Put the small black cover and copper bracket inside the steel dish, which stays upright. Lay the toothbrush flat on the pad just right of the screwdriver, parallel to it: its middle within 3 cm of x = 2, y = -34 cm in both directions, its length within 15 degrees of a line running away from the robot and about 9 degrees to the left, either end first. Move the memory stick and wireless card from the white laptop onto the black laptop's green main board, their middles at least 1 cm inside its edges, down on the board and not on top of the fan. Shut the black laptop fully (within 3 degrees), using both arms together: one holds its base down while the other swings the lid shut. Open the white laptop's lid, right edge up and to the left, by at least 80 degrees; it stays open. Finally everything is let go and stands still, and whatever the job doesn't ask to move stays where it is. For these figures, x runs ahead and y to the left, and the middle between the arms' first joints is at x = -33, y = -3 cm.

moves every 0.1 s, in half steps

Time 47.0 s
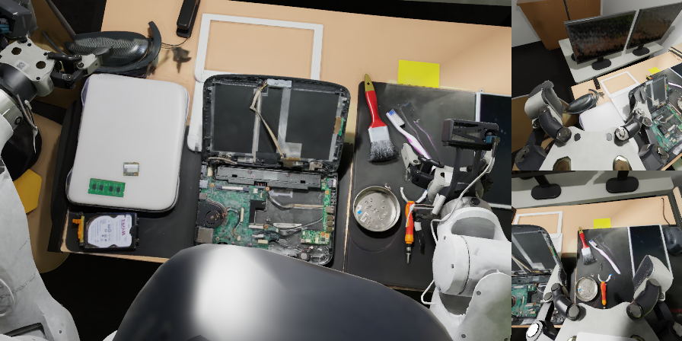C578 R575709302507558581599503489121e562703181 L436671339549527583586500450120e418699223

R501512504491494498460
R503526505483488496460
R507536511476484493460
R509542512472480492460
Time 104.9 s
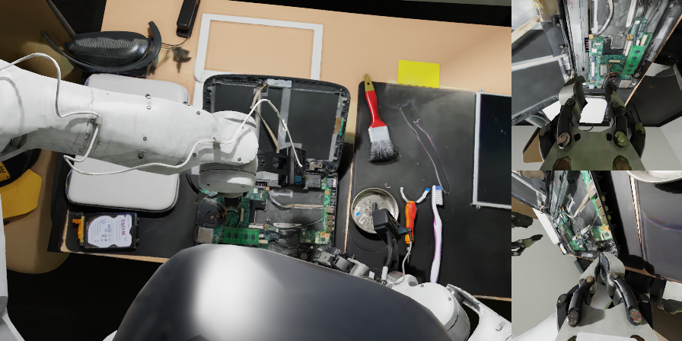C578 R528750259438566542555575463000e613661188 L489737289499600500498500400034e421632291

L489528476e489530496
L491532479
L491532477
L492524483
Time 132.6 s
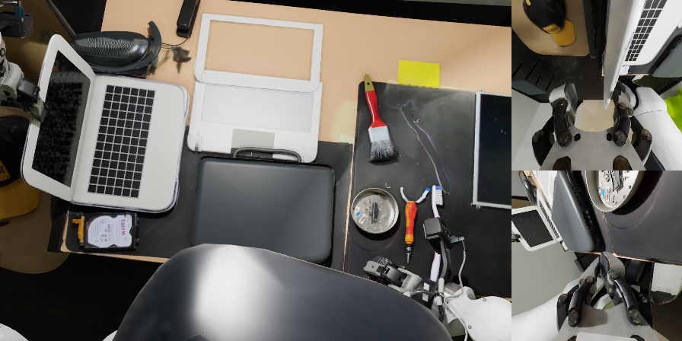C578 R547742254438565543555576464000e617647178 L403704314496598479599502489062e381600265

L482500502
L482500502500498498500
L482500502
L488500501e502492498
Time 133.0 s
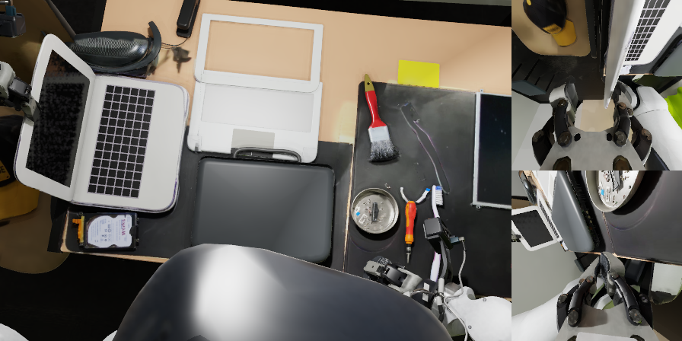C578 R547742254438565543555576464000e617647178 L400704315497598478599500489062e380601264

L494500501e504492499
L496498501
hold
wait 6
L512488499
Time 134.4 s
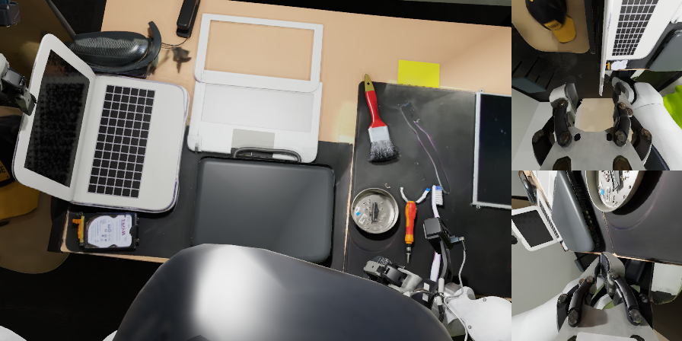C578 R547742254438565543555576464000e617647178 L402695314497597478599501489061e381597262

L505436503
L502464502e510474490
L502488502e509482496
hold
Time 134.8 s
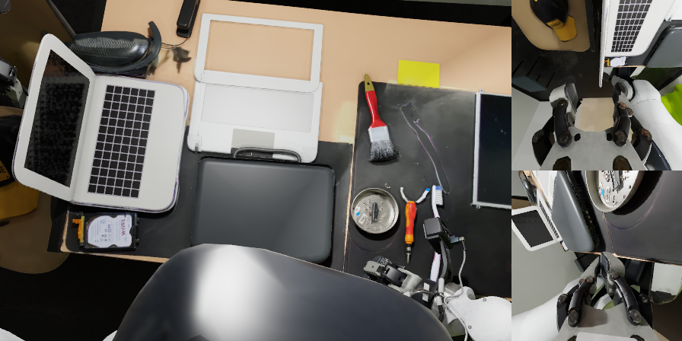C578 R547742254438565543555576464000e617646178 L402687314497598478599501489061e381593260

hold
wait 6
R507480496500500500540
R512460491500500500540
R517450492502500500540
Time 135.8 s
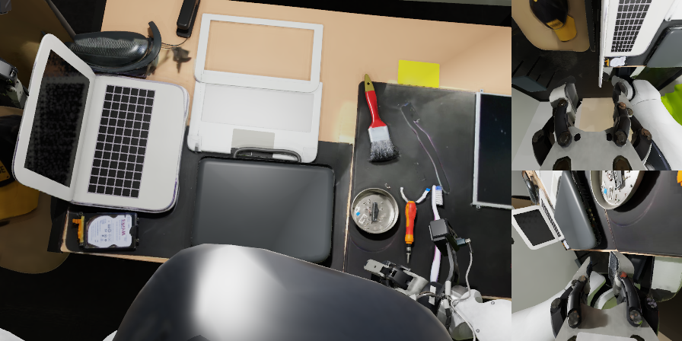C578 R549737253437566542555576464035e617643175 L402687314497598478599500489061e382592260

R517450492500500500521
R511470495500500500508
R504488501
hold
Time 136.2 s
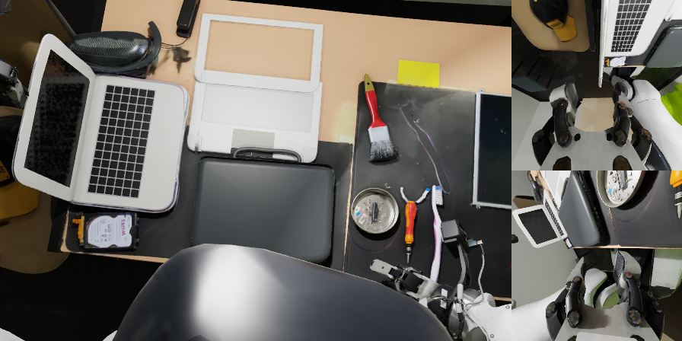C578 R551733252438566542555575463049e617639172 L403687314497598478599500489061e382592260

hold
hold
hold
hold
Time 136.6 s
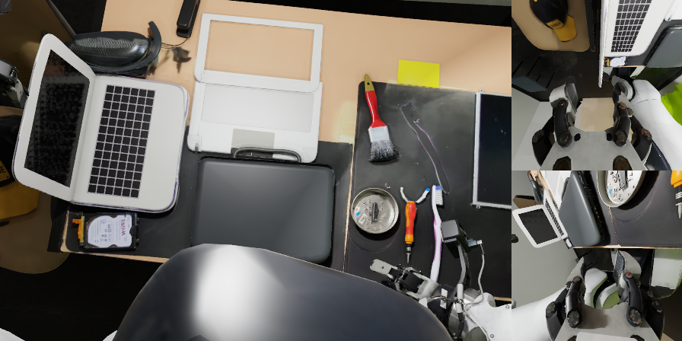C578 R551732252437566542555575464049e617639172 L403687314497598478599500489061e382592260

hold
hold
hold
hold
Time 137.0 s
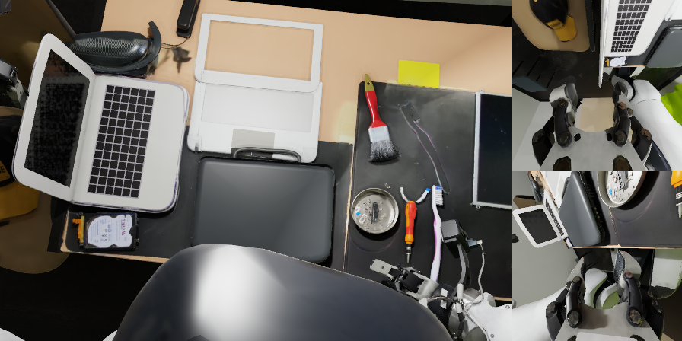C578 R551732252437566542555576464049e617639172 L403687314497598478599500489061e382592260

hold
hold
hold
hold
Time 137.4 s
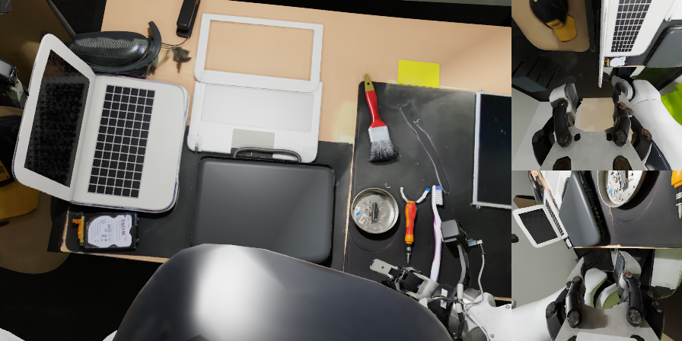C578 R551732252437565542555576464049e617639172 L403687314497598478599500489061e382592260

done
